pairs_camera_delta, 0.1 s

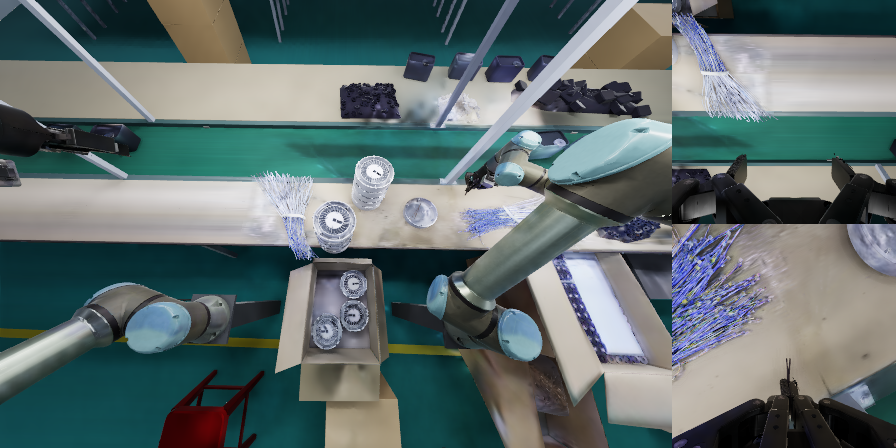R 660 -176 936, -1 36 93, -87 -46 17, 3. L -511 -164 420, 1 -14 99, -100 -2 1, 88. Camera 869, 0 -36 -93

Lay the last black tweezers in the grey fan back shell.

R: position x=+1 y=-3 z=-5 rotation rx=+0.2 ry=+0.1 rz=-0.1 grip=-3 | L: position x=+0 y=+0 z=+0
